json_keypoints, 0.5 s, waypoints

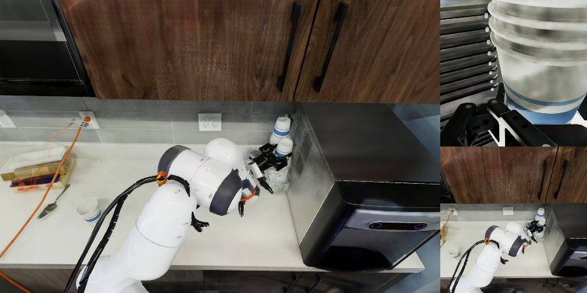R 632 -526 265, 43 -86 27, 90 44 0, 73. Camera -150 -208 1004, 73 -2 -68, -1 -100 2
{"arm": {"points": [581.1, -422.5, 232.7, 590.4, -546.9, 265.0, 674.2, -505.4, 264.9]}}

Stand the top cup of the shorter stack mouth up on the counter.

{"arm": {"points": [579.8, -420.9, 298.9, 590.0, -545.3, 330.0, 673.0, -504.0, 330.0]}}
